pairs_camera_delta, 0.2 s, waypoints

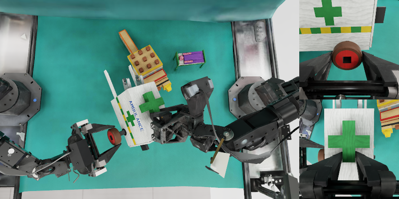R 21 39 551, -64 -22 73, 76 -27 59, 22. L -108 111 603, 76 -27 59, 37 93 -5, 50. Camera 826, 5 -18 -98

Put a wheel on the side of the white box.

R: position x=+0 y=+0 z=+0 grip=-22 | L: position x=+11 y=-4 z=+8 rotation rx=-1.0 ry=+0.1 rz=+0.1 grip=-42
